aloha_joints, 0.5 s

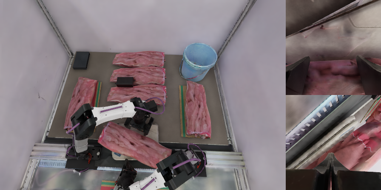R joints 121 117 72 -45 51 -36, -44 49 57, 65 40 -65, 14 77 62, 0. L joints -62 111 85 -66 3 -42, 126 -2 70, -8 -1 -100, -34 -94 4, 91. Camera -110 -48 968, 47 2 -88, 4 -100 0
[-1.083, 1.932, 1.487, -1.146, 0.061, -0.729, 1.00, 2.107, 2.044, 1.256, -0.788, 0.890, -0.635, 0.00]

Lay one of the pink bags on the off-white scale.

[-1.085, 1.918, 1.480, -1.141, 0.050, -0.742, 0.99, 2.107, 2.044, 1.258, -0.781, 0.885, -0.635, 0.00]
